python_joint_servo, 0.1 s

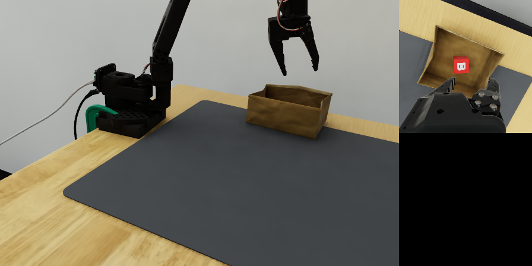R joints -29 22 -32 90 -11, 231 125 106, 16 9 -98, 95 25 18, 44. Camera 284 -497 262, -30 85 -44, 93 36 5
arm.servo_j([-0.501, 0.376, -0.564, 1.574, -0.196])
arm.gripper.move(0.044)

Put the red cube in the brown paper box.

finish()
